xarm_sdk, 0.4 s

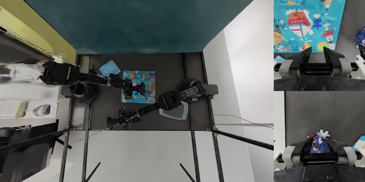R -226 106 18, -4 9 -99, 95 32 0, 34. L -17 66 80, -1 1 -100, -100 4 1, 34. Camera -156 -10 807, 20 2 -98, 0 -100 -2
right.set_servo_cartesian([-225.6, 105.6, 18.1, -179.7, -5.8, 108.5])
right.set_gripper_position(457)
left.set_servo_cartesian([-17.3, 66.1, 80.3, 179.6, 0.5, -92.4])
left.set_gripper_position(460)

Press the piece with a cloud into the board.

right.set_servo_cartesian([-225.6, 104.8, 13.3, -179.9, -5.4, 108.7])
right.set_gripper_position(475)
left.set_servo_cartesian([-17.3, 66.1, 80.6, 179.6, 0.5, -92.5])
left.set_gripper_position(467)
